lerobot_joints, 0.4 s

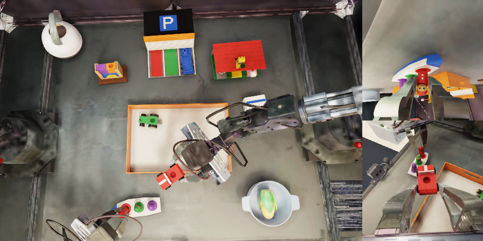R joints 3 5 36 100 24 -117, -103 -2 136, -43 72 -55, 86 51 0, 42. L joints -59 24 20 47 71 -126, -213 163 42, 54 -47 -70, 71 70 8, 17. Camera -108 -17 725, 22 1 -98, -4 -100 -2
{"right_j1.pos": 2.5, "right_j2.pos": 4.8, "right_j3.pos": 36.0, "right_j4.pos": 100.3, "right_j5.pos": 23.9, "right_j6.pos": -117.3, "right_grip.pos": 67, "left_j1.pos": -58.6, "left_j2.pos": 24.0, "left_j3.pos": 20.3, "left_j4.pos": 47.4, "left_j5.pos": 71.4, "left_j6.pos": -126.0, "left_grip.pos": 27}

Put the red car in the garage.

{"right_j1.pos": 2.5, "right_j2.pos": 4.8, "right_j3.pos": 36.0, "right_j4.pos": 100.3, "right_j5.pos": 23.9, "right_j6.pos": -117.3, "right_grip.pos": 50, "left_j1.pos": -54.1, "left_j2.pos": 18.0, "left_j3.pos": 24.6, "left_j4.pos": 43.8, "left_j5.pos": 64.1, "left_j6.pos": -122.7, "left_grip.pos": 4}
